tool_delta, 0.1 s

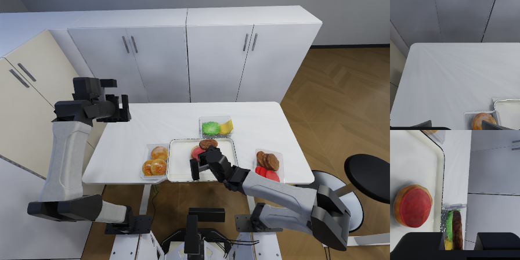R 66 644 405, -36 41 84, -7 -91 41, 8. L -322 478 451, 0 65 76, 100 0 0, 74. Camera 788, -2 78 62, 100 2 0

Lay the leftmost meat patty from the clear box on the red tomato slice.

R526481518505515479492 L500500500
